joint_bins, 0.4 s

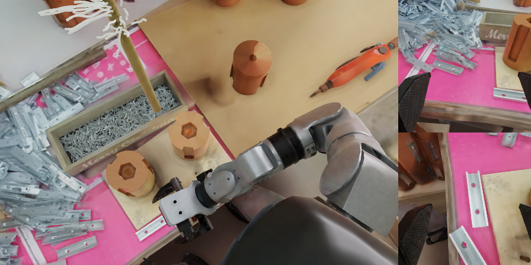R joints -23 -37 58 -24 31 35 -1, 182 37 45, 31 72 -61, 91 -40 -1, 82. L joints 53 19 -8 -41 -7 -6 -1, 163 150 125, 95 -12 -31, -13 -99 -2, 82. Camera 119 16 756, 17 -21 -96, -79 -62 0

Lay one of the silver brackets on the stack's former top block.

125 130 131 137 126 124 135 255 128 128 128 128 128 128 128 255
